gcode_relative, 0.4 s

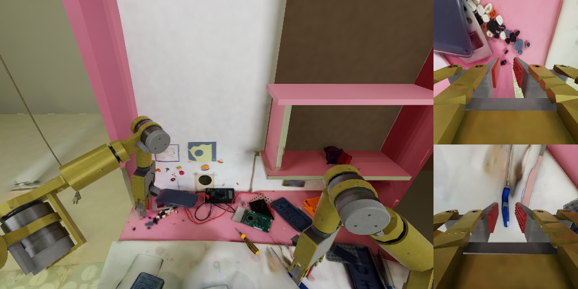R 350 -233 45, 0 0 -100, 55 -83 0, 30. L 569 266 48, 2 17 -99, -99 11 0, 23. Base. Camera 55 -1 652, 85 1 -53, 1 -100 0

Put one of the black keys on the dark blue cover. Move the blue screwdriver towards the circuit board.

T1 G91 G1 X-0.2 Y0.6 Z-3.6 A0.3 B0.0 C0.0 S31.3
T2 G91 G1 X6.4 Y1.0 Z-5.7 A0.0 B0.0 C0.0 S24.7
